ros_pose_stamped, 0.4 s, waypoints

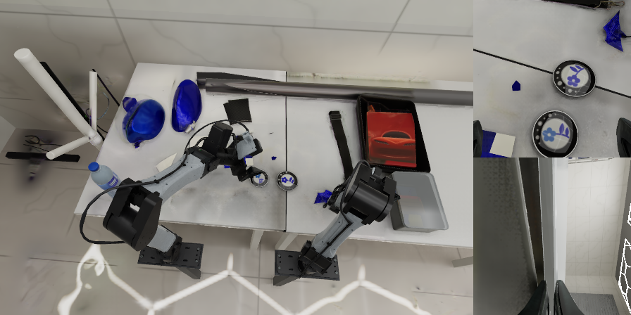R 231 -527 83, 2 -99 -13, -5 -13 99, 7. L 301 -32 155, 28 -77 -57, -94 -34 0, 93. Camera -137 0 931, 50 3 -87, 8 -100 0
right_pose: {position: {x: 0.2307, y: -0.5266, z: 0.0835}, orientation: {x: 0.751, y: -0.015, z: 0.025, w: 0.659}}
right_gripper: {position: 0.0073}
left_pose: {position: {x: 0.3008, y: -0.0318, z: 0.1551}, orientation: {x: 0.725, y: -0.510, z: 0.379, w: 0.265}}
left_gripper: {position: 0.0933}

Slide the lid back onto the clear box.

right_pose: {position: {x: 0.2307, y: -0.5246, z: 0.0763}, orientation: {x: 0.755, y: -0.012, z: 0.020, w: 0.655}}
right_gripper: {position: 0.0005}
